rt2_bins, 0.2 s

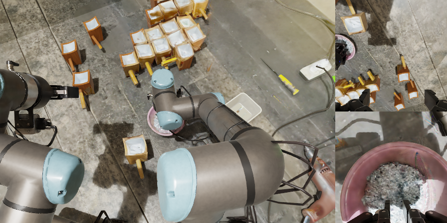R 492 -2 38, 0 0 -100, -100 -2 0, 24. L 379 284 443, 50 0 -87, -1 100 0, 88. Camera 29 4 1024, 45 -3 -89, -2 -100 2

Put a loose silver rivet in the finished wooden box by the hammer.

0 128 128 128 128 128 128 186 128 128 128 128 128 128 0
